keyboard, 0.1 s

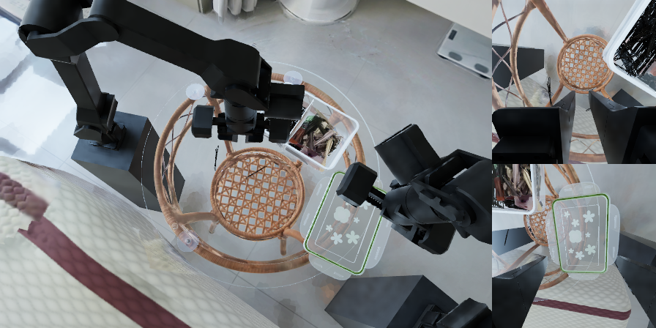R 228 591 119, -11 99 12, 85 16 -50, 86. L -10 657 290, 0 100 1, 100 1 -7, 17. Camera 721, 0 94 33, 100 0 0

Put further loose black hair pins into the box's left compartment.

L> a14 f10 s5 x1
